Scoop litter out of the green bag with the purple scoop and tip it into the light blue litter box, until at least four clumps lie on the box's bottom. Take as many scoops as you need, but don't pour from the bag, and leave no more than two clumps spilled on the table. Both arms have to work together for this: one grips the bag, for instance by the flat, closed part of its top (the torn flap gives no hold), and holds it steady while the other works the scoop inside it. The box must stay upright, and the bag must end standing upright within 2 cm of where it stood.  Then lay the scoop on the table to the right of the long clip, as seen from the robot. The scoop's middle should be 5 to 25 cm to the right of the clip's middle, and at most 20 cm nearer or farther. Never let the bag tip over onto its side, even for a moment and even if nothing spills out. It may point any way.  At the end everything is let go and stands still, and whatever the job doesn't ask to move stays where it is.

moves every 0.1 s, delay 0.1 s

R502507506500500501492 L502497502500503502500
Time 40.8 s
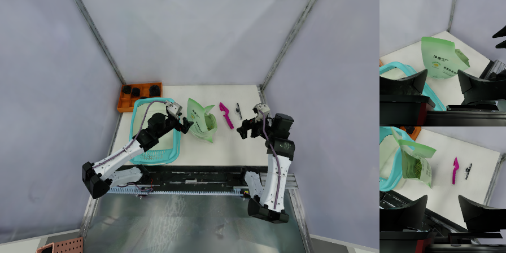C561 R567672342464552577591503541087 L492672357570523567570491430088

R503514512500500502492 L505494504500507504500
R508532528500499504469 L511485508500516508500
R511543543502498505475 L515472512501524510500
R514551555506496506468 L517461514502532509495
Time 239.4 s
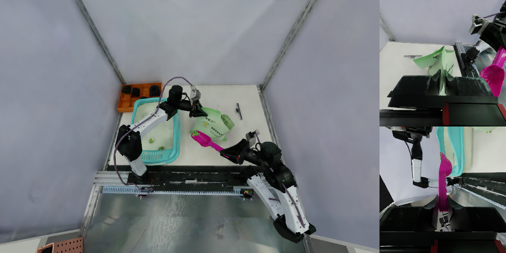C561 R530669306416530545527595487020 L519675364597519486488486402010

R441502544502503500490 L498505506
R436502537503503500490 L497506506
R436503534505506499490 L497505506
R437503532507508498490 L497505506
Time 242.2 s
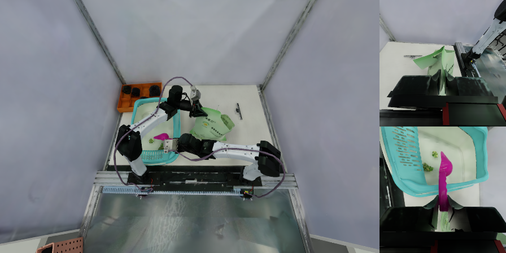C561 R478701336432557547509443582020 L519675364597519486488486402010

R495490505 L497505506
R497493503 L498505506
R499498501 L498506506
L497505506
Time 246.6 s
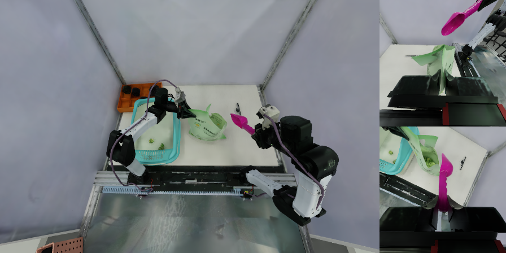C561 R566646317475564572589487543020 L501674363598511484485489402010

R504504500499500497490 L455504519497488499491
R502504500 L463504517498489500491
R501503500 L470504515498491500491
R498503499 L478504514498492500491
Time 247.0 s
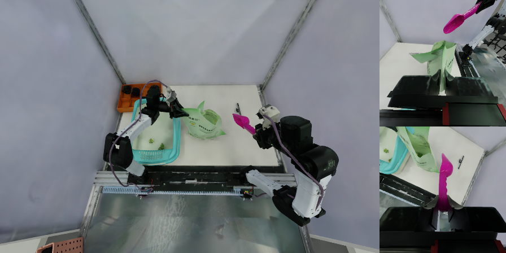C561 R567646317478565573589483541020 L493674365599509488489488401010

R497503499 L482504513498492501491
R497503499 L487504512499493501491
R498502499 L492503512499493502491
L501502511499494502491
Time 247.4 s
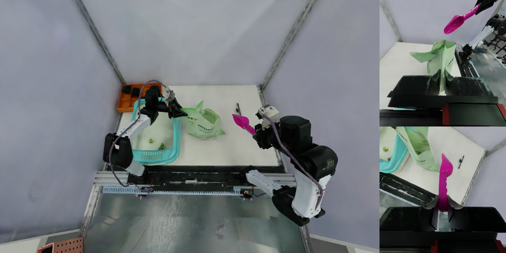C561 R567647317478566572589483542020 L491674365599508488489487401010

L511502510500495503491
L520502509500496504491
L526503508500497505491
L525504507500498505491
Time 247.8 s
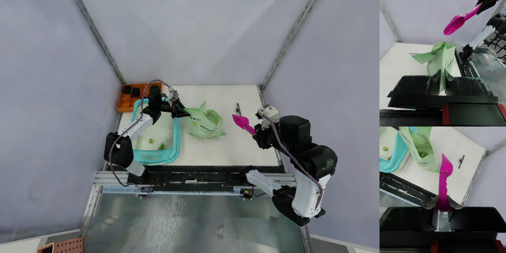C561 R567647317478566572589483543020 L497674364599509487488488401010

L524504507499498506491
L522504508499498506491
L522503510499497506491
L520502511499496505491
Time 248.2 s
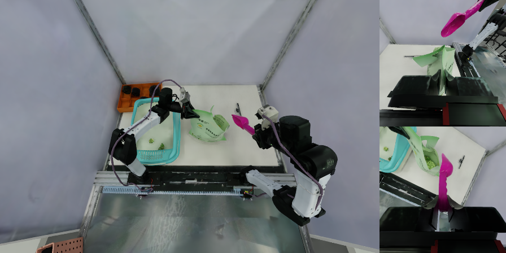C561 R567647317477566572589484543020 L509675362597513482483488402010

L518501512500495505491
L513499514500494504491
L512500513501495504491
L511500511502496503491
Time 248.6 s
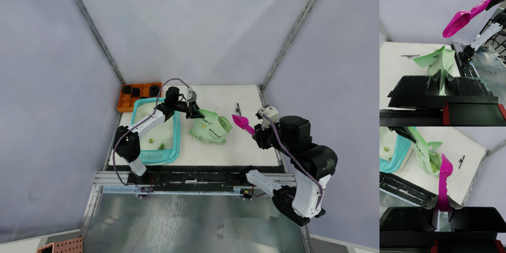C561 R567647317477566572589484543020 L515676363597517482484485402010

L511501509503496502491
L509501507503496502491
L507502507503496501491
L507502507504497501491
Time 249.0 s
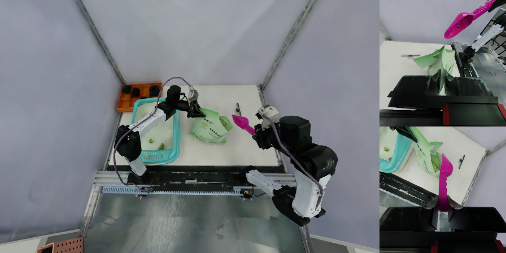C561 R567647317477566572589484543020 L516675363597518482485484402010

L506502507504497501491
L506502507504497501491
L506502506504497501491
L506502506504497501491
L506502506504497501491
L506503506504497501491
L506503507504497501491
L506503506504497501491
L506502506504497501491
L506502506504497501491
R499501500 L506502506504497501491
R498502501499499500490 L506502506504497501491
R494505502497499501490 L506502506504497501491
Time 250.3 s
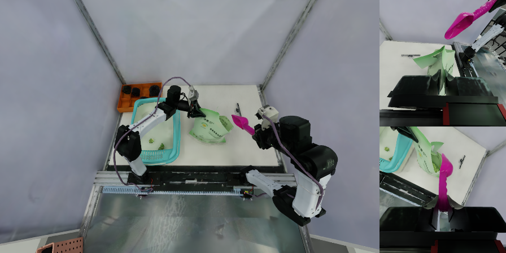C561 R566647317476566571588484544020 L516675363597518483486484402010

R493508504495499501490 L506503506504497501491
R489511510492499500490 L506502506504497501491
R486516516489498498490 L506502506504497501491
R483519524486498496490 L506503506503497501491
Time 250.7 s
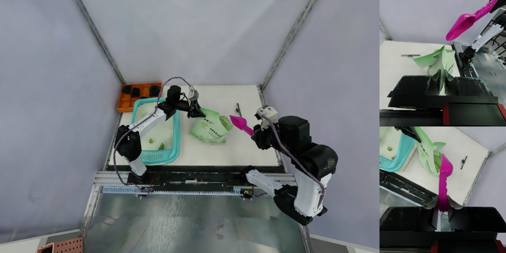C561 R565647317474566570588486546020 L516675363597518483486484402010

R481521528485497495490 L506502506504497501491
R483522528486496493490 L506502506504497501491
R486521525487495492490 L506502506504497501491
R488520523489493491490 L506502506504497501491
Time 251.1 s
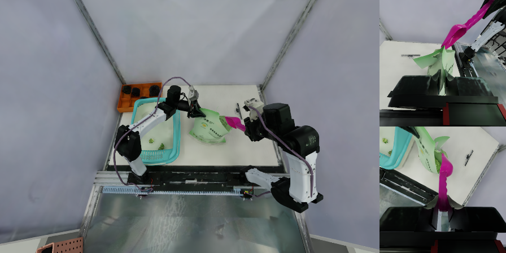C561 R560652325477577560586488549020 L516675363597518483486484402010

R490520523490492490490 L506502506504497501491
R489520523491488490490 L506502506504497501491
R487519522491485491490 L506502506504497501491
R487518522491485495490 L506502506504497501491
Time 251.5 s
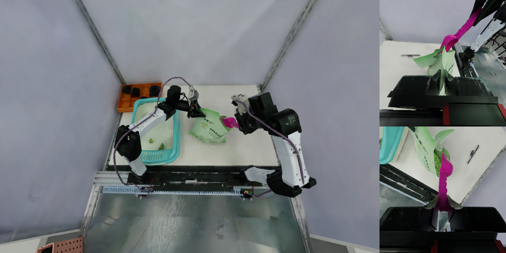C561 R557657333481585549582487555020 L516675363597518483486484402010

R488517524490486498490 L506502506504497501491
R490518524488491504490 L506502506504497501491
R492519523486497508490 L506503506503497501491
R493521519482506513490 L506502506504497501491
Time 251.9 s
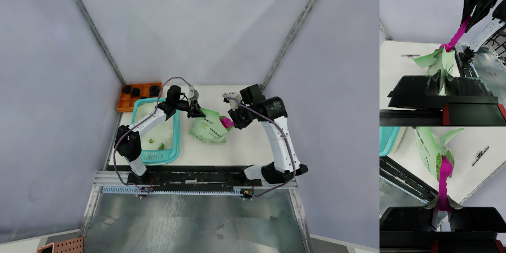C561 R554663340479591536576493564020 L516675363597518483486484402010

R492522515479514517490 L506502506504497501491
R492520511477523519490 L506502506504497501491
R492517507476529520490 L506502506504497501491
R492515503475534519490 L506502506504497501491
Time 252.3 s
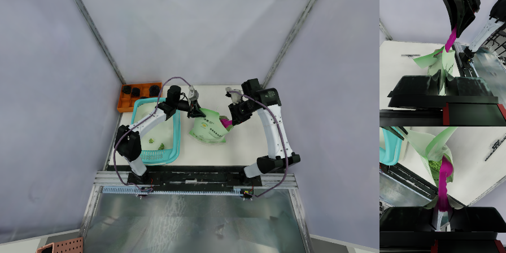C561 R554669346471593523585513551020 L516675363597518483486484402010

R492515501474537518490 L506502506504497501491
R492514500473539517490 L506503506503497501491
R493513500473540516490 L506502506504497501491
R494512499473541514490 L506503506504497501491
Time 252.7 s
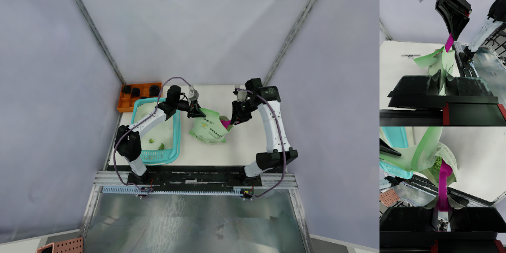C561 R553672347464592516593533515020 L516675363597518483486484402010

R494511499473541513490 L506502506504497501491
R495509497473542511490 L506502506503497501491
R495508497474544511490 L506502506503497501491
R493512501478527506490 L506502506504497501491
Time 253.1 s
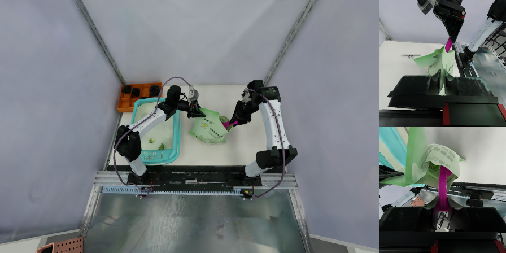C561 R551674348461591512587541472020 L516675363597518483486484402010

R491517504483510503490 L506502506504497501491
R489520505490492503490 L506503506504497501491
R488524504494483503490 L506502506504497501491
R488520500499483507490 L506502506504497501491
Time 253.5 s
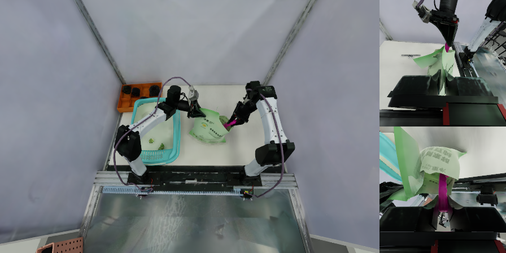C561 R550678350460592504581537456020 L516675363597518483486484402010

R489518496501486511490 L506502506504497501491
R490517495501489513490 L506502506504497501491
R492514497502491514490 L506502506504497501491
R494511499496505511490 L506502506504497501491
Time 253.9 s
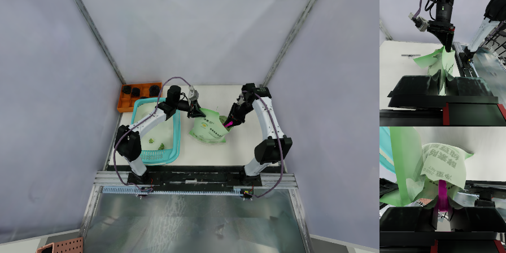C561 R546683351452588500583545466020 L516675364597518483486484402010

R496508499489518509490 L506502506504497501491
R497505498485524506490 L506502506504497501491
R498503497484525505490 L506502506504497501491
R499503497486519503490 L506502506504497501491
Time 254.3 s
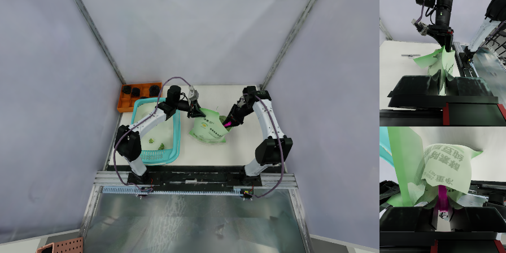C561 R544685352444583502574550455020 L516675364597518483486484402010

R500504497489514503490 L506502506504497501491
R501505496496501501490 L506502506504497501491
R503506495503491501490 L506502506503497501491
R504507493513475499490 L506502506504497501491
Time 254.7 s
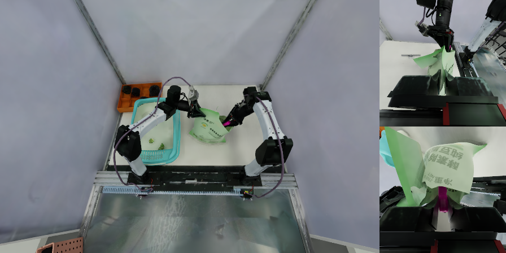C561 R543684353443582503568549445020 L516675364597518483486484402010

R505508493521461498490 L506502506504497501491
R505508495525455497490 L506502506504497501491
R503506497526453497490 L506502506504497501491
R502505496520462498490 L506502506504497501491
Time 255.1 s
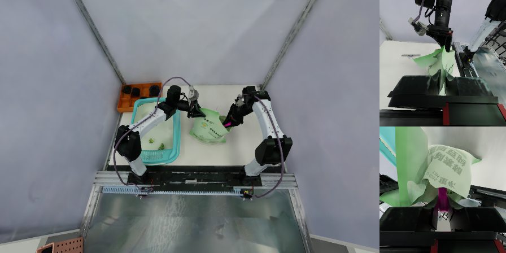C561 R545686352444583502581555477020 L516675364597518483486484402010

R501505496514472499490 L506502506504498501491
R500505497503490501490 L506502506504498501491
R499504497493504503490 L506502505504498501491
R496503498482522505490 L506502505504498501491
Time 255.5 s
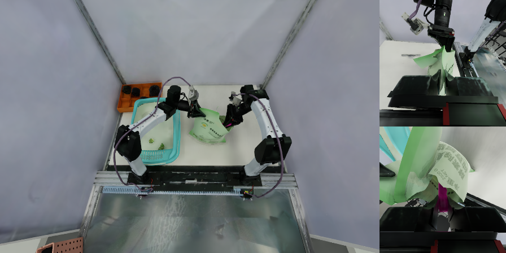C561 R545687352446584501584554504020 L516675364597518483486484402010

R495502498472536506490 L506502505504498501491
R492502499468542507490 L506503505504498501491
R493501500468542505490 L506502505504498501491
R495501501475533503490 L506502505504498501491
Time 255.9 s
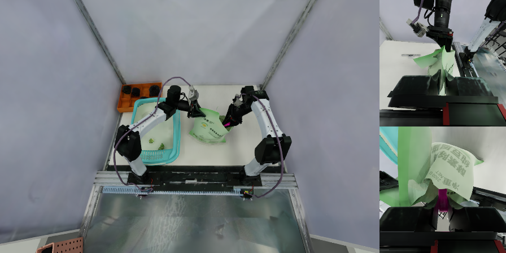C561 R543686353442581501578556471020 L516675364597518483486484402010

R497502501481524501490 L506502505504498501491
R499503498487515500490 L506502505504498501491
R501504496491509500490 L506502505504498501491
R502505496494505500490 L506502505504498501491
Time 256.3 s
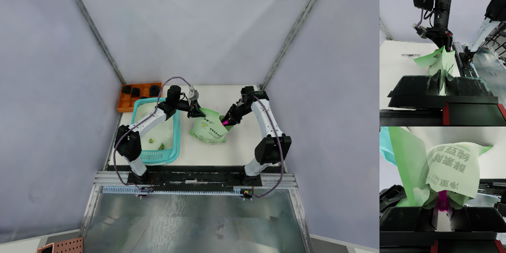C561 R541685354440580501568551447020 L516675364597518483486484402010

R504505496495503500490 L506502505504498501491
R503505495496502500490 L506502505504498501491
R503505495496502500490 L506502505504498501491
R503505495496502499490 L506502505504498501491
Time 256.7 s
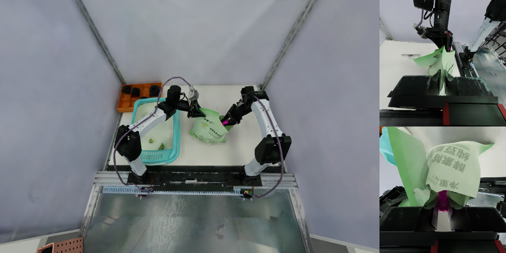C561 R540685355440580502566551445020 L516675364597518483486484402010

R503505495496501499490 L506502505504498501491
R503504495497500498490 L506502505504498501491
R503504495497500498490 L506502505504498501491
R502503495497500498490 L506502505504498501491
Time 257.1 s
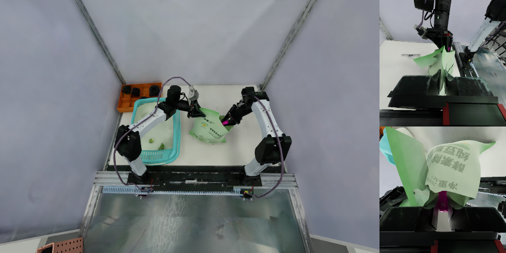C561 R540685355439579502565551443020 L516675364597518483486484402010

R502503495 L506502505504498501491
R502503496 L506502505504498501491
R502503497 L506502505504498501491
R502503497 L506502505504498501491
R502503497 L506502505504498501491
R502503497 L506502505504498501491
R502503497 L506502505504498501491
R502502497 L506502505504498501491
R502502497 L506502505504498501491
R502502498 L506502505504498501491
R501502498 L506502505504498501491
R501502498 L506502505504498501491
R501502498 L506502505504498501491
R502502499 L506502505504498501491
R502502499 L506502505504498501491
R502502499 L506502505504498501491
R501502499 L506502505504498501491
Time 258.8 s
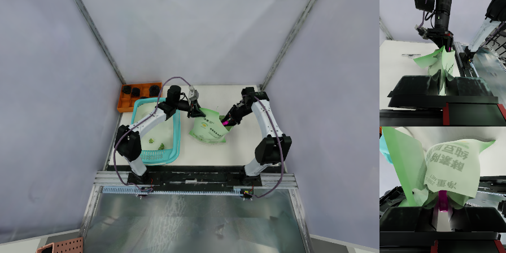C561 R541685354439579501565550443020 L516675364597518483486484402010

R501502500 L506502505504498501491
R501502500 L506502505504498501491
R502502500 L506502505504498501491
R502503501505493499490 L506502505504498501491
R503504501509485499490 L506502505504498501491
R504505500519472499490 L506502505504498501491
R505506501528461498490 L506502505504498501491
R505506502532457499490 L506502505504498501491
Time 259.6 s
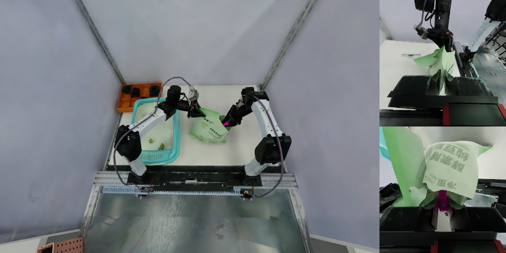C561 R542686353440580499572553455020 L516675364597518483486484402010

R503505504533455499490 L506502505504498501491
R500503506528463500490 L506502505504498501491
R497502508522472501490 L506502505504498501491
R494500510511488502490 L506502505504498501491
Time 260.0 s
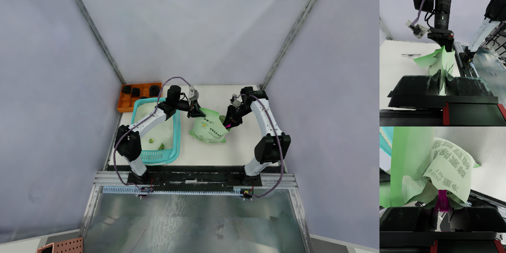C561 R545688351443582497582557494021 L516675364597518483486484402010

R492498512502502503490 L506502505504498501491
R488496515489519503490 L506502505504498501491
R486494517480532503490 L506502505504498501491
R484494520476537503490 L506502505504498501491
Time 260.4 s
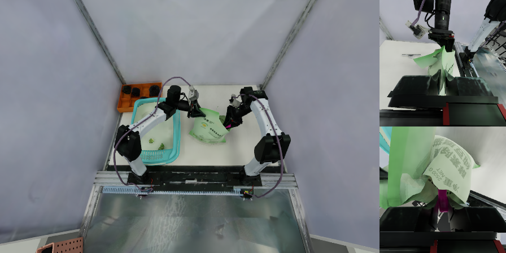C561 R544688351443582496582557491021 L516675364597518483486484402010

R485494522475538502490 L506502505504498501491
R487496522482530502490 L506502505504498501491
R489498521488522502490 L506502505504498501491
R493502518500508502490 L506502505504498501491
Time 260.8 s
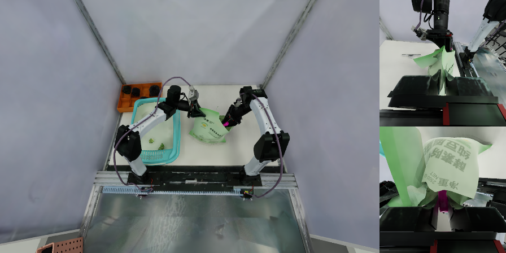C561 R541685352441580494573550453021 L516675364597518483486484402010

R496504517509497503490 L506502505504498501491
R499507514521481503490 L506502505504498501491
R501510512531469504490 L506502505504498501491
R502511512536463504490 L506502505504498501491
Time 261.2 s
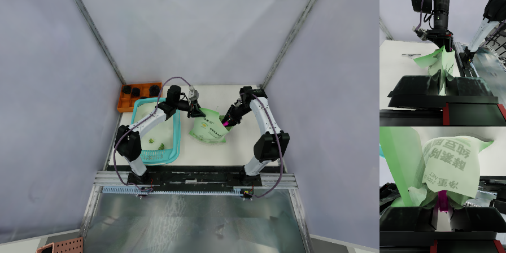C561 R541686352440580494573551455021 L516675364597518483486484402010

R501510512538461505490 L506502505504498501491
R498508513533468505490 L506502505504498501491
R496506514527476505490 L506502505504498501491
R493503515515491505490 L506502505504498501491
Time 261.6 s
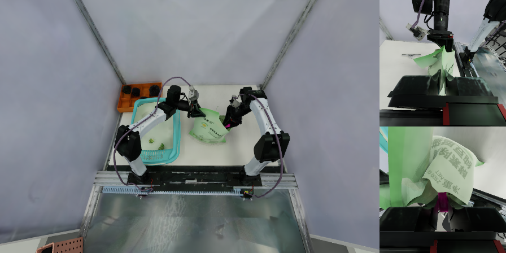C561 R544688351441581494581558490021 L516675364597518483486484402010

R490500517505503505490 L506502505504498501491
R486498518492519505490 L506502505504498501491
R484496520482532505490 L506502505504498501491
R483495521477539504490 L506502505504498501491
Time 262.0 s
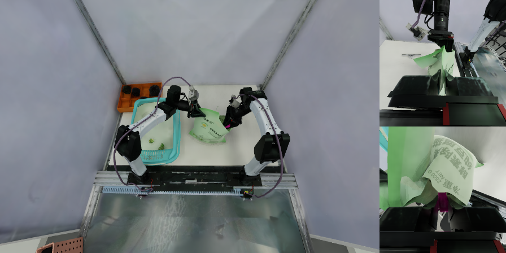C561 R543688351441580494580558486021 L516675364597518483486484402010

R483496521476540504490 L506502505504498501491
R486498521483533503490 L506502505504498501491
R488500520489525503490 L506502505504498501491
R493504518501509502490 L506502505504498501491
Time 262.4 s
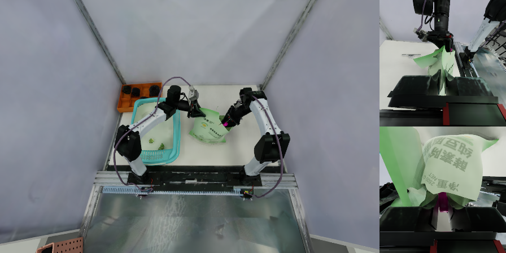C561 R539686352437578495568551447021 L516675364597518483486484402010

R496506517511497502490 L506502505504498501491
R500510515524481503490 L506502505504498501491
R502512513534468503490 L506502505504498501491
R502512513539462503490 L506502505504498501491
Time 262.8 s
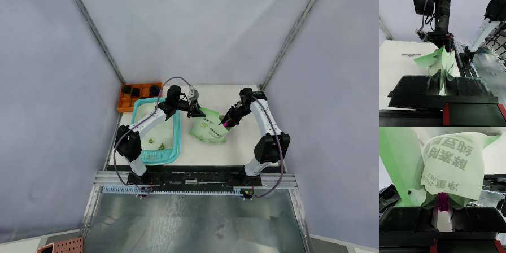C561 R539686352437577495568552448021 L516675364597518484487484402010

R500511514541461502490 L506502505504498501491
R497508516535468503490 L506502505504498501491
R493506518529475503490 L506502505504498501491
R490503520517489504490 L506502505504498501491
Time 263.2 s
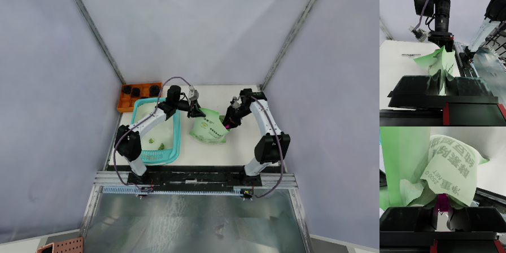C561 R542689350438578495578560483021 L516675364597518484487484402010

R488501521507501504490 L506502505504498501491
R485498522494518504490 L506502504504498501491
R482497523483532505490 L506502505504498501491
R481496524478539505490 L506502504504498501491
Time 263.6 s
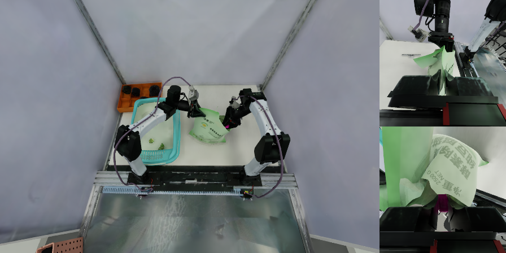C561 R541689350438578495578560480021 L516675364597518484487484402010

R482496525478541504490 L506502505504498501491
R484499525485533503490 L506502505504498501491
R487501525491525503490 L506502505504498501491
R491504523504508502490 L506502505504498501491
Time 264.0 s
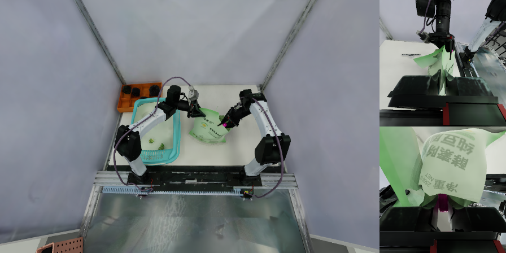C561 R538686351435576496563551441021 L516676364597518483486484402010

R494506521513496501490 L507502505504498501491
R496508520526479501490 L507502505504498501491
R498510519536465501490 L507502505504498501491
R497510520542458500490 L507502505504498501491
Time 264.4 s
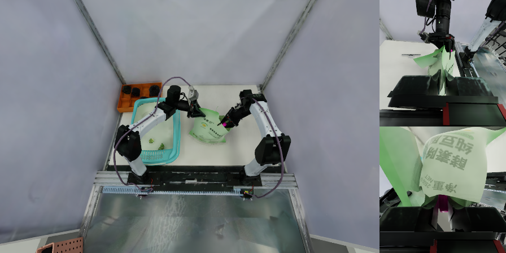C561 R538687352435576497564552443021 L516676364597518483486484402010

R495509522543455500490 L507502505504498501491
R492508523538463501490 L507502505504498501491
R489507524532470503490 L507502505504498501491
R488505524524481504490 L507502505504498501491
